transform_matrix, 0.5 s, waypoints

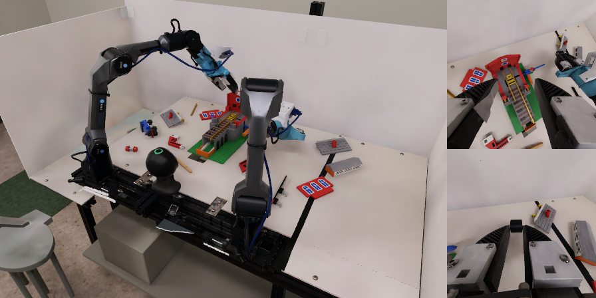R 463 -253 216, 84 -25 -48, -24 -97 9, 24. L 443 27 344, 43 -40 -81, -44 -88 21, 69. Camera -543 -509 840, 71 40 -57, 49 -87 0
right matrix: 0.484 -0.238 0.842 0.463 -0.037 -0.967 -0.252 -0.253 0.875 0.091 -0.476 0.216; gripper: 0.024
left matrix: 0.789 -0.437 0.432 0.443 -0.264 -0.876 -0.405 0.027 0.555 0.206 -0.806 0.344; gripper: 0.069

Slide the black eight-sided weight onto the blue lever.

right matrix: 0.480 -0.032 0.876 0.441 0.306 -0.930 -0.202 -0.186 0.822 0.365 -0.437 0.245; gripper: 0.000
left matrix: 0.500 -0.750 0.434 0.476 -0.532 -0.661 -0.529 0.001 0.683 0.034 -0.730 0.346; gripper: 0.070
